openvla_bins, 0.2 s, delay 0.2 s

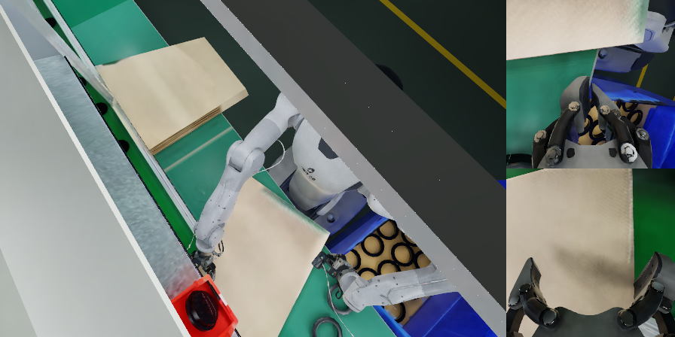R -222 444 1111, -23 84 49, -82 -44 37, 126. L 348 383 1156, -11 -26 96, 54 -83 -16, 0. Camera 1239, 0 -30 -95

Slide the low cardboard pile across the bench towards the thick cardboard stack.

131 117 117 128 129 127 247 125 126 120 127 130 114 0
